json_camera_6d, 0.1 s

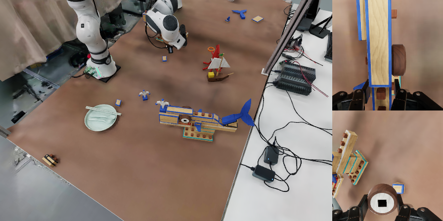R 20 -420 1184, 0 -5 100, 15 99 5, 51. L -23 -698 1377, 0 58 82, 53 -69 49, 42. Camera 901, -1 -57 -82
{"right": {"position": [0.020, -0.420, 1.184], "rotation": [0.989, -0.146, -0.011, 0.146, 0.988, 0.047], "gripper": 0.051}, "left": {"position": [-0.023, -0.698, 1.377], "rotation": [-0.849, -0.431, 0.306, 0.529, -0.692, 0.491], "gripper": 0.042}}

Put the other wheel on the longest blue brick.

{"right": {"position": [-0.009, -0.457, 1.203], "rotation": [0.993, -0.093, -0.077, 0.104, 0.981, 0.163], "gripper": 0.011}, "left": {"position": [-0.023, -0.698, 1.377], "rotation": [-0.848, -0.432, 0.307, 0.530, -0.691, 0.491], "gripper": 0.042}}
